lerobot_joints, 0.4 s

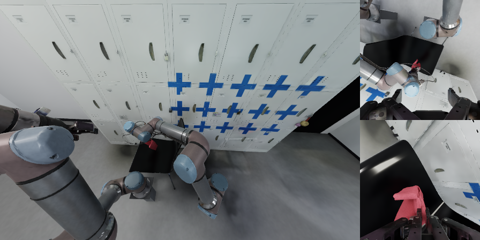R joints 146 -64 77 -101 -112 187, 345 261 225, 28 -24 -93, 70 -61 37, 9. L joints 108 -130 63 -48 -105 0, 55 386 676, 48 -12 -87, -20 95 -24, 87. Camera -220 -28 1049, 71 1 -71, 2 -100 0
{"right_j1.pos": 145.5, "right_j2.pos": -64.2, "right_j3.pos": 77.0, "right_j4.pos": -100.9, "right_j5.pos": -112.2, "right_j6.pos": 187.2, "right_grip.pos": 10, "left_j1.pos": 107.7, "left_j2.pos": -130.0, "left_j3.pos": 62.9, "left_j4.pos": -47.9, "left_j5.pos": -104.9, "left_j6.pos": -0.4, "left_grip.pos": 100}

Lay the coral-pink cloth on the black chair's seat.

{"right_j1.pos": 145.6, "right_j2.pos": -63.8, "right_j3.pos": 80.2, "right_j4.pos": -103.8, "right_j5.pos": -112.1, "right_j6.pos": 188.9, "right_grip.pos": 0, "left_j1.pos": 107.7, "left_j2.pos": -130.0, "left_j3.pos": 62.9, "left_j4.pos": -47.9, "left_j5.pos": -104.9, "left_j6.pos": -0.4, "left_grip.pos": 100}
